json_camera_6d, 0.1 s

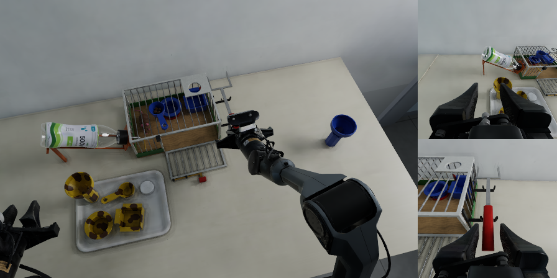R 86 -34 898, -20 -41 89, 97 -23 11, 38. L -379 145 609, -18 -55 82, 98 -17 11, 40. Camera 864, 0 -47 -88
{"right": {"position": [0.086, -0.034, 0.898], "rotation": [-0.156, -0.882, -0.445, 0.967, -0.228, 0.112], "gripper": 0.038}, "left": {"position": [-0.379, 0.145, 0.609], "rotation": [-0.081, -0.821, -0.565, 0.980, -0.170, 0.106], "gripper": 0.040}}

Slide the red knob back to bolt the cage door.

{"right": {"position": [0.086, -0.033, 0.898], "rotation": [-0.155, -0.883, -0.442, 0.968, -0.226, 0.112], "gripper": 0.038}, "left": {"position": [-0.379, 0.145, 0.610], "rotation": [-0.082, -0.821, -0.565, 0.980, -0.170, 0.105], "gripper": 0.040}}
